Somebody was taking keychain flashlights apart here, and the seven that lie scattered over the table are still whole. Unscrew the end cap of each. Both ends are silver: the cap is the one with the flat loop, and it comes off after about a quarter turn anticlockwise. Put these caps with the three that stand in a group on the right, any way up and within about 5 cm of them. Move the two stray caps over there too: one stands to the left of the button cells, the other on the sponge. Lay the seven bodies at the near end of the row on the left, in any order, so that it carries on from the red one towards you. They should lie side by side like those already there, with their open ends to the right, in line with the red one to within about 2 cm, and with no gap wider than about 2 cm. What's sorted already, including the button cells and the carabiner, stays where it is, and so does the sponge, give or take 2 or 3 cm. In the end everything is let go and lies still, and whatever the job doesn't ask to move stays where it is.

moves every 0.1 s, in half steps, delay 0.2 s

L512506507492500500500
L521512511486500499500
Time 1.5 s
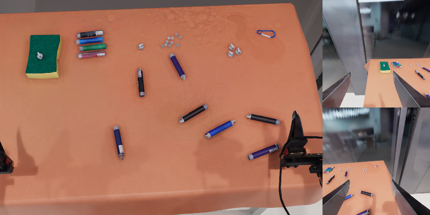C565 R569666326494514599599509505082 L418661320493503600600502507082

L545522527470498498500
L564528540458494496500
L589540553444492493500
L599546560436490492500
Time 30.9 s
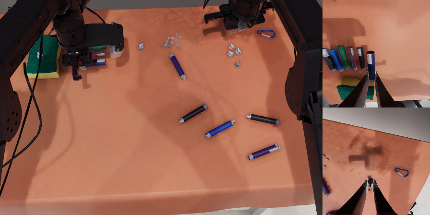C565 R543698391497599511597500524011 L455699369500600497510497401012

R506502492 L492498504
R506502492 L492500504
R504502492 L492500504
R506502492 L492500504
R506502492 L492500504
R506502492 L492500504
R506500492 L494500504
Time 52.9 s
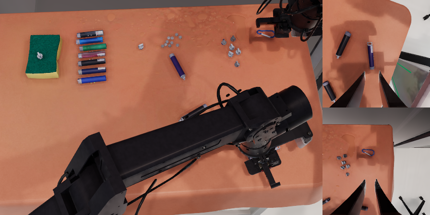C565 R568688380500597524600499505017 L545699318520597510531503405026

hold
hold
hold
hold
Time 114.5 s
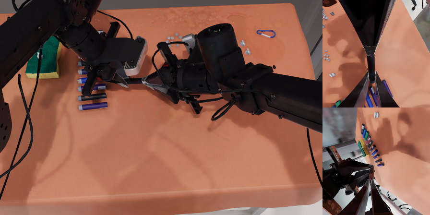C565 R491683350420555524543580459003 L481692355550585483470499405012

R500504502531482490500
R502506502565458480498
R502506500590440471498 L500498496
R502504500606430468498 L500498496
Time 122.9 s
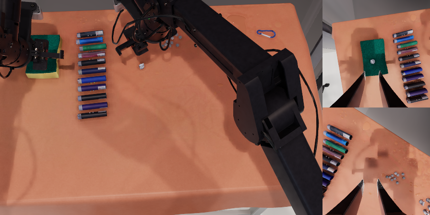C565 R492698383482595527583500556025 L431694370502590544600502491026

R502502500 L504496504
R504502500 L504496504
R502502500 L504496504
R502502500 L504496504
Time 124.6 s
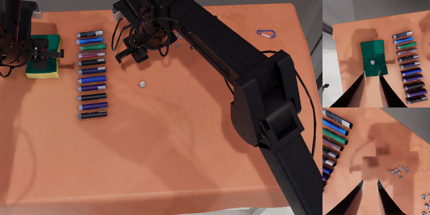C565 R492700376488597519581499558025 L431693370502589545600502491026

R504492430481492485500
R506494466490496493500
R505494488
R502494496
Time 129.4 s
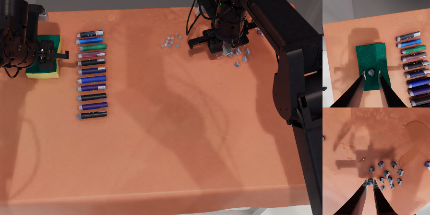C565 R535706379501600499595499532011 L431701374502589545600502491026

R500510496 L498508498498498500474
R500510496498500500514 L498510498498500500487
R500508496498500500506 L498508498498500500490
R498506498 L496502496496500500490
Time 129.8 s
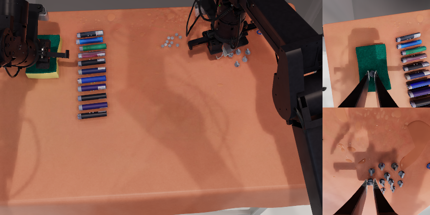C565 R535708380501600499595499532012 L432701375502589546600502491011

R498506498 L496496494496500500490
R498496498 L505488488
R500488496 L513480485498502500490
R500472496 L545482489500508500490
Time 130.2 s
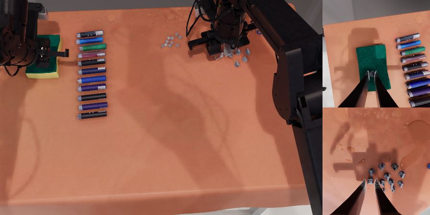C565 R535707380501600499595499532017 L432701375503589545600501491011

R500456494 L573492490500514500490
R515456485500504500500 L613502488498524498490
R532464472500508500500 L635502490500528498490
R560468461506516500500 L653508489500530498490
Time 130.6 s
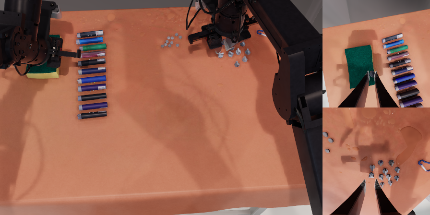C565 R535702380501600499595499532017 L442697374507588546599500484011

R579472454510522501500 L657512489502530498490
R593474449512526501500 L657512491504530498490
R595476449514526499500 L655512493504528498490
R597476447514526499500 L655510495506528498490
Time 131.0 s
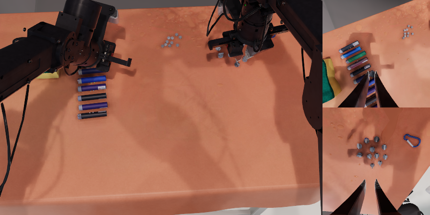C565 R547696370501600500597499523017 L472697372519587545593498464011

R597476445514526501500 L655512493508528498490
R597476445514526501500 L645514492508528500490
R593478447512526501500 L637516492508526500490
R577480454510522503523 L613516494506522502490
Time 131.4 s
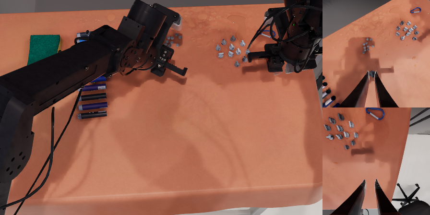C565 R566691358502600508600498506017 L503697371531584545584498446011

R566484460508516502523 L595516493504518502490
R548490471506512502514 L568516496504514502490
R535494478506508502500 L552516495504512502490
R517498489 L530514498502508504490
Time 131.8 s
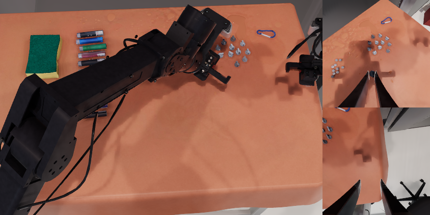C565 R581687349503599513600498491038 L525698371539581544576499434011

R508500494 L516514497500504504490
L504512498
L498512498
L496512498
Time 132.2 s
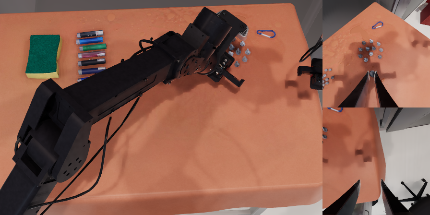C565 R584686347503599515599499489039 L532698371541580544573500431011

L496512498
L496512498
L496512498
L496512498
L496512498
L496510498
L498508498
L498504500
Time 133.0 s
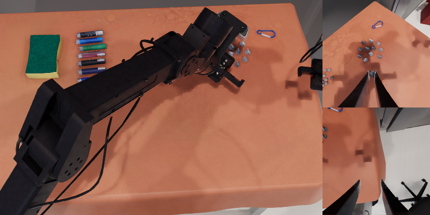C565 R584686347503599516599499489039 L532699371541580544572500431011

hold
hold
hold
L504508502
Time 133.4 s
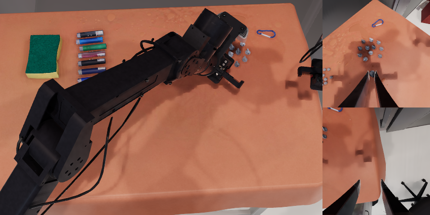C565 R584686347503599516599499489039 L531700370540581543572501431011

L506514506
L513528515
L521536521
L521536519
L515532517
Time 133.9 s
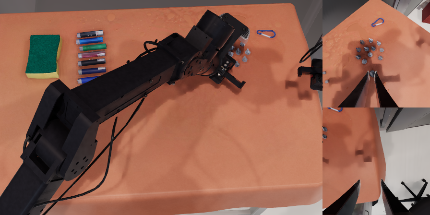C565 R584686347503599516599499489039 L533703372540581543572501431011

L511518513
L508510508
L502508502
L498508500
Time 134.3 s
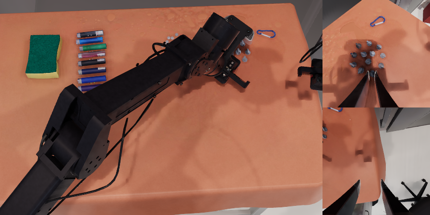C565 R584686347503599516599499489039 L536708375541580544572501431011

L498508498498500502514
L498508498498500502507
L496508498498500502505
L498506498
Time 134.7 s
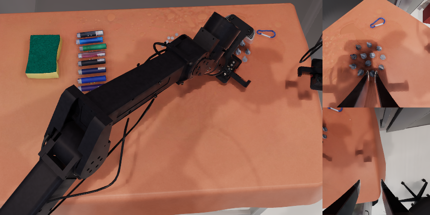C565 R584686347503599516599499489039 L537709376541580544572501431016

L494498494
L491492489
L481476481
L475458475
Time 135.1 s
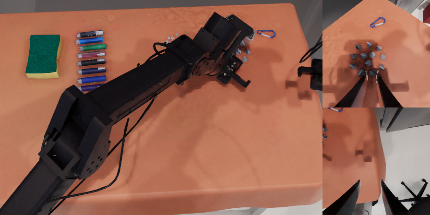C565 R584686347503599516599499489039 L536709375540580544572501431018

L456438461494500506500
L439422450490498507500
L423424442485496513522
L415434437481496517522
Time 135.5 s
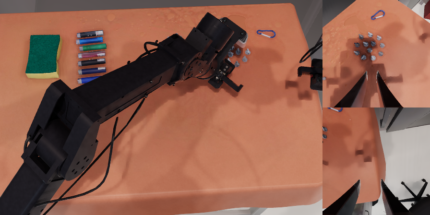C565 R584686347503599516599499489039 L530703369537584540572501431018

L427454448481496517514
L440466459485496513500
L465482478492498508500
L485490489
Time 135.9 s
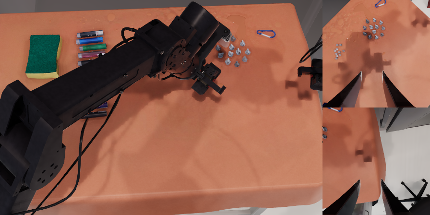C565 R584686347503599516599499489039 L517691359528590532573501432040

L494494498
L496494500
L498494500
L496492500
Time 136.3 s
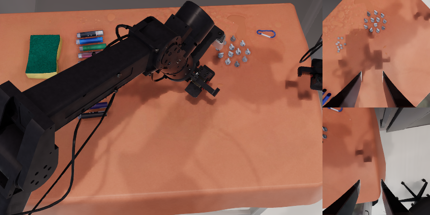C565 R584686347503599516599499489039 L514690357526592529573501432040

L498492500
L498492500
L498494500
L496494500
L496492500
L498492500
L498492502
L498492502
L498490502
L498490502
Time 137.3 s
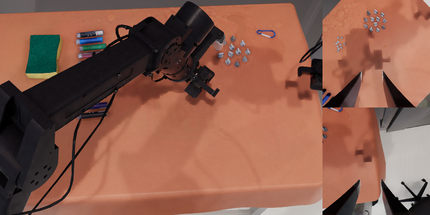C565 R584686347503599516599499489039 L514690357526592529573501432040

L498492502
L498492502
L498490502
L498490502
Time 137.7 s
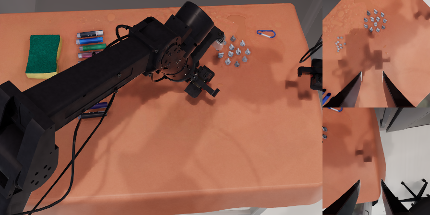C565 R584686347503599516599499489039 L514690357526592529573501432040

L498492502
L498492502
L498490502
L498490502
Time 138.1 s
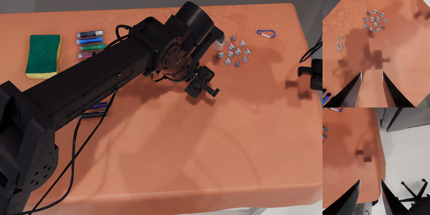C565 R584686347503599516599499489039 L514690357526592529573501432040

L498492502
done
